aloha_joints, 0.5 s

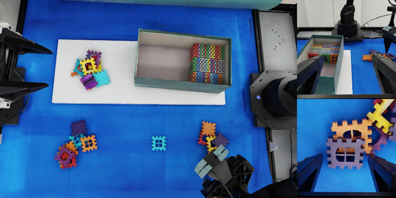R joints 51 15 29 -13 56 105, -226 -236 21, 24 6 -97, 68 -72 12, 58. L joints -1 -56 71 0 -16 -1, -2 188 297, -1 -100 2, -100 1 2, 61. Camera -130 10 655, 20 -5 -98, 1 -100 6
[-0.012, -0.983, 1.237, 0.003, -0.276, -0.023, 0.99, 0.883, 0.258, 0.499, -0.232, 0.976, 1.834, 0.94]

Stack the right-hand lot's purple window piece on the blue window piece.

[-0.012, -0.983, 1.237, 0.003, -0.276, -0.023, 0.99, 0.872, 0.258, 0.501, -0.230, 0.972, 1.837, 0.94]
